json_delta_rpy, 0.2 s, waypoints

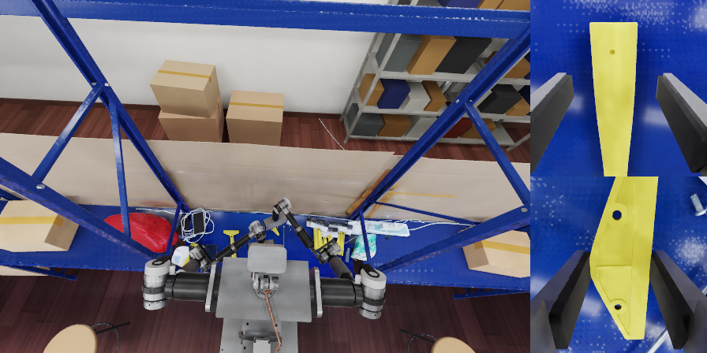R 408 -60 42, -2 -1 -100, 44 -90 0, 28. L 241 17 55, -5 -1 -100, -19 98 0, 42. Camera -87 15 1464, 53 0 -85, 4 -100 2

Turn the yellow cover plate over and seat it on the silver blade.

{"right": {"position": {"x": 0.5, "y": -1.5, "z": -1.7}, "rotation": {"roll": 0.0, "pitch": -0.3, "yaw": -0.2}, "grip": 0.30}, "left": {"position": {"x": 0.0, "y": -0.7, "z": 10.8}, "rotation": {"roll": -0.2, "pitch": 0.0, "yaw": -0.1}}}
